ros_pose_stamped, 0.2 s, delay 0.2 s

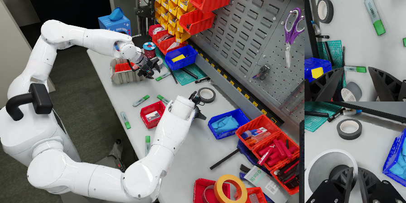R 669 -180 87, 62 20 -76, 30 -95 0, 7. L 631 145 119, 55 -8 -83, -81 17 -56, 47. Camera 156 -545 902, 34 53 -78, 83 -56 -1
right_pose: {position: {x: 0.6691, y: -0.1804, z: 0.0867}, orientation: {x: -0.927, y: -0.144, z: -0.342, w: 0.053}}
right_gripper: {position: 0.0071}
left_pose: {position: {x: 0.6309, y: 0.1447, z: 0.1186}, orientation: {x: -0.607, y: 0.739, z: -0.218, w: 0.197}}
left_gripper: {position: 0.0466}

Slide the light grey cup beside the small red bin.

right_pose: {position: {x: 0.6256, y: -0.1980, z: 0.0845}, orientation: {x: -0.927, y: -0.148, z: -0.339, w: 0.052}}
right_gripper: {position: 0.0000}
left_pose: {position: {x: 0.6410, y: 0.1536, z: 0.1128}, orientation: {x: -0.544, y: 0.788, z: -0.186, w: 0.220}}
left_gripper: {position: 0.0458}
